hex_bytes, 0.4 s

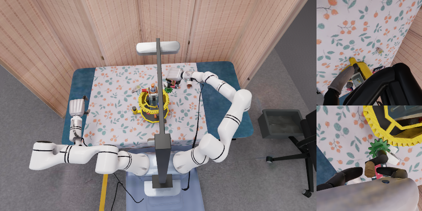R 89 991 711, 0 100 0, -92 0 40, 25, tips -8 98 119, -22 119 148, -26 82 95, -39 82 75, -57 86 66. L -458 984 537, 41 74 52, -16 -51 85, 55, tips 19 87 125, 37 139 142, 39 81 90, 54 82 79, 65 87 60. Camera 1245, -1 88 48, 100 2 0

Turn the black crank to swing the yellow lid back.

8087FE76E8037F67F6B048008008008008008008008008008008008008008008008008008008008008006C3800800800800800800800800800800800800800800800
